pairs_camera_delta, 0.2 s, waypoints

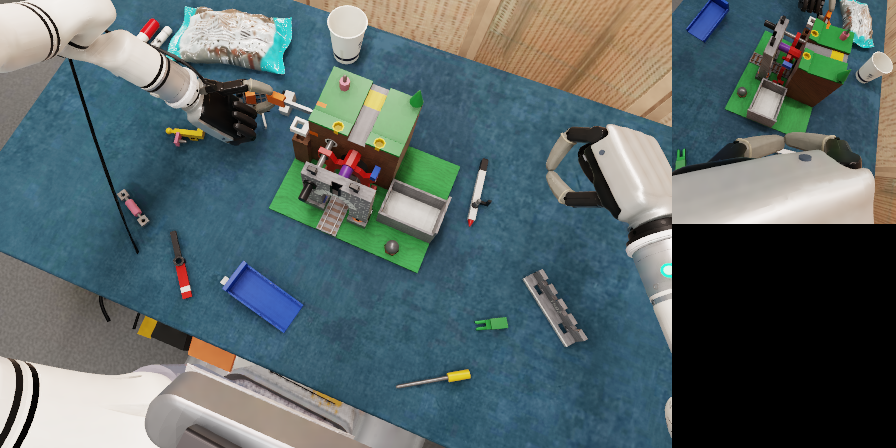R 259 -64 544, -60 -3 80, 9 -100 4, 0, tips -4 84 121, -1 110 126, -9 86 77, -27 86 72, -46 90 69. L -110 -219 760, 96 -25 8, 0 30 95, 21, tips -2 73 133, 0 119 140, 10 86 85, 28 87 81, 46 93 78. Camera 767, 0 -30 -95

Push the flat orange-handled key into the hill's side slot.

R: position x=-32 y=-38 z=+30 rotation rx=-3.3 ry=-10.5 rz=+6.9 index index_x=+0 index_y=+0 index_z=+0 middle middle_x=+0 middle_y=+0 middle_z=+0 | L: position x=+0 y=+0 z=+0 rotation rx=+0.0 ry=-0.1 rz=+0.0 grip=-21 thumb thumb_x=+0 thumb_y=+0 thumb_z=+0
